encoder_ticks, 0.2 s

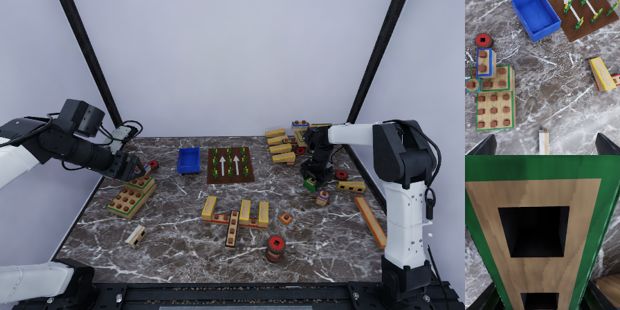R joints 16 122 90 -58 1 67, 392 -305 21, 0 0 -100, -81 -59 0, 52. L joints -20 63 70 -63 6 3, 253 298 245, 50 -27 -82, -39 -92 6, 85. Camera -179 3 660, 76 1 -65, 0 -100 -1
2228,3442,3075,1393,2057,2814,52,1823,2770,2846,1331,2112,2082,85

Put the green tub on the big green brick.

2245,3416,3176,1297,2037,2781,11,1788,2691,2736,1563,2259,2150,86
